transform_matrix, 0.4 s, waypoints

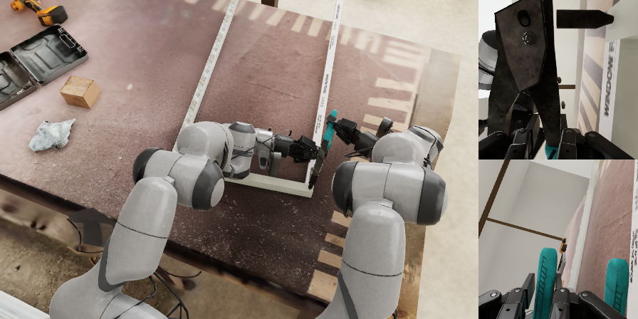R 728 -224 167, 56 83 1, 21 -14 -97, 28. L 639 -210 95, -8 -100 -5, 0 5 -100, 28. Camera -115 -31 1220, 53 7 -85, 14 -99 0
right matrix: 0.800 0.213 0.561 0.728 -0.544 -0.136 0.828 -0.224 0.253 -0.967 0.007 0.167; gripper: 0.028
left matrix: -0.997 0.000 -0.075 0.639 0.075 0.054 -0.996 -0.210 0.004 -0.999 -0.054 0.095; gripper: 0.028

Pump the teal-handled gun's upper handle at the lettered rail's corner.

right matrix: 0.809 0.198 0.554 0.733 -0.537 -0.135 0.833 -0.227 0.240 -0.971 -0.003 0.161
left matrix: -0.997 0.001 -0.076 0.640 0.076 0.054 -0.996 -0.212 0.003 -0.999 -0.053 0.097; gripper: 0.000
